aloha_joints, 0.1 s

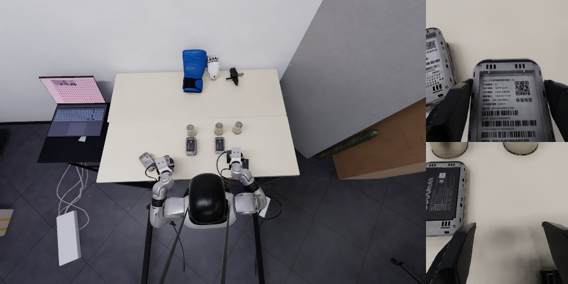R joints -9 -31 15 -36 65 50 -57, 286 -154 46, 79 -6 -61, -6 -100 2, 61. L joints 8 32 15 -45 -72 55 52, 251 247 74, 78 24 -58, 29 -96 1, 63. Camera 0 -15 1006, 35 -2 -94, -6 -100 0
[0.146, 0.563, 0.258, -0.791, -1.257, 0.960, 0.908, 0.77, -0.160, -0.541, 0.255, -0.630, 1.136, 0.876, -0.992, 0.74]

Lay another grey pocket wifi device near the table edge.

[0.122, 0.457, -0.087, -0.900, -1.062, 0.970, 0.958, 0.63, 0.175, -0.659, 0.058, -0.842, 1.141, 0.776, -0.887, 0.73]
